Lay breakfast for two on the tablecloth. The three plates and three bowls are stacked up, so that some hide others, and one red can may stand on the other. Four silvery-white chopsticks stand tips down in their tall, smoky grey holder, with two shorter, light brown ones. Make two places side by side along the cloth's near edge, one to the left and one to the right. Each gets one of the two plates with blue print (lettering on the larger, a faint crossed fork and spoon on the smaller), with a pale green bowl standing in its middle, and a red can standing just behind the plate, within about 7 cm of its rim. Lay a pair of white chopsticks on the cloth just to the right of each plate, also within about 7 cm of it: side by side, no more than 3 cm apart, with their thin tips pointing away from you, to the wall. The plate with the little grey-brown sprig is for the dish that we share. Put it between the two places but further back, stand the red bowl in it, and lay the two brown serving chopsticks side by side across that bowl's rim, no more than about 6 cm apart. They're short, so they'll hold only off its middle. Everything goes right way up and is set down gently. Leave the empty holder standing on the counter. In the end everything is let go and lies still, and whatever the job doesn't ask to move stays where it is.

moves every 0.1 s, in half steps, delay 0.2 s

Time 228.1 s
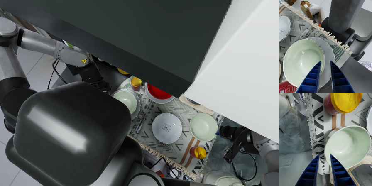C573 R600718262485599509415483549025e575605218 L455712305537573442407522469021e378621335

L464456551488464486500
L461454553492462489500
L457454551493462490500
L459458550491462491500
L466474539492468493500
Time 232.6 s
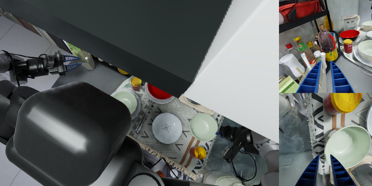C573 R600718262485599509415483549025e575605218 L425691352595516525521521405021e357616317

L499502503
L497504504497498499500
L497502504499496498500
L497502504
L499504503497498499500
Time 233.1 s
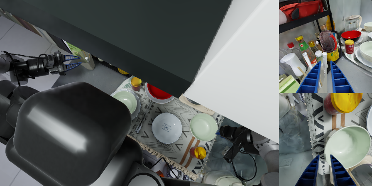C573 R600718262485599509415483549025e575605218 L425691354595515527524521405021e357617317

L499504503
hold
hold
hold
hold
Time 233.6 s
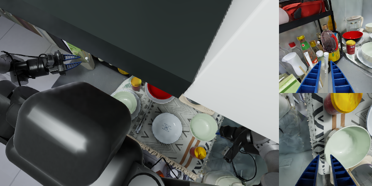C573 R600718262485599509415483549025e575605218 L425691354595515528525520405021e357617317

R498512501
R496524502
R497528499
R497528499
R496528500
R496524500
R499518498
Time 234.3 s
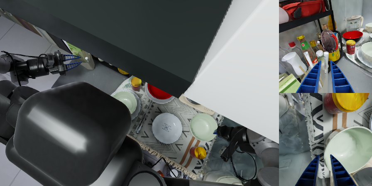C573 R599725263485598509415483549025e576608221 L425691354595515528525520405021e357617318

R500514500
R500508500498500501474
R500504500498500501474
R502500499500500500487
hold
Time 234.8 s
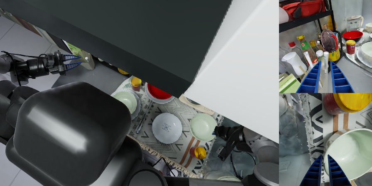C573 R599727263485598508415483549002e576609222 L425691354595515528525520405021e357617318

hold
hold
R502488499
R503476501
R487460505
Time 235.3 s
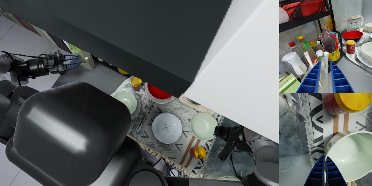C573 R599727263485599508414483549002e576608221 L425691354595515528525520405021e357617318

R469450510
R448448517
R436448521
R442458518
R456466515
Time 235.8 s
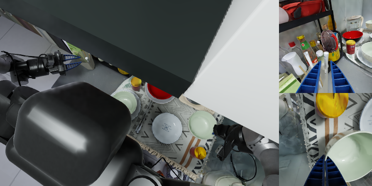C573 R589715265485599508415483550002e574602216 L425691354595515528525520405021e357617318

R479482507
R493494504
hold
hold
R490500503500496500498e500502500
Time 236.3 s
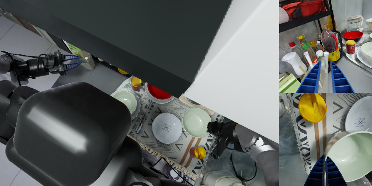C573 R585712266485599508414483549002e573599212 L425691354595515528525520405021e357617318

R464504506499486503498e501504502
R430506509497472504498e503508505
R405506510497460504498e504512507
R395502516500452504498e506516506
R398498514503452501498e505518504
R412496514504458500498e504516503
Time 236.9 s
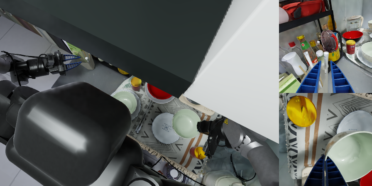C573 R569713268482598503405482524002e574601213 L425691354595515528525520405021e357617318

R430494509504466500498e504512503
R458496507504478498498e501508502
R480498502502490499498e501504502
R494500501
hold
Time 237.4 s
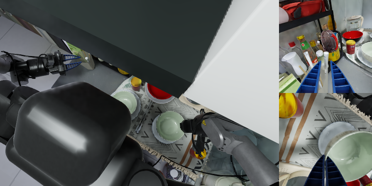C573 R555712271483599501401483500002e575604214 L425691354595515528525520405021e357617318

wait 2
R498512501
R498524501499500503498
R497532499
R499522498
R499520498496502502498
